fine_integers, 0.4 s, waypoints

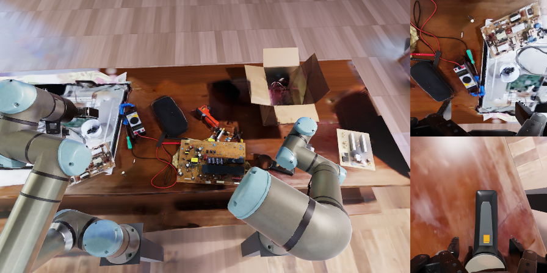R 316 -406 75, 0 0 -100, -92 39 0, 70. L 375 385 423, 46 1 -89, 2 100 2, 88. Camera -117 -25 1084, 50 -2 -86, -5 -100 -1
31611,-40598,7473,17371,-26162,-5,6951,37481,38458,42320,362,26654,167,8760

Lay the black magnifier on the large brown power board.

31129,-40661,2245,17349,-26172,-26,7021,37481,38457,42321,362,26653,166,8760
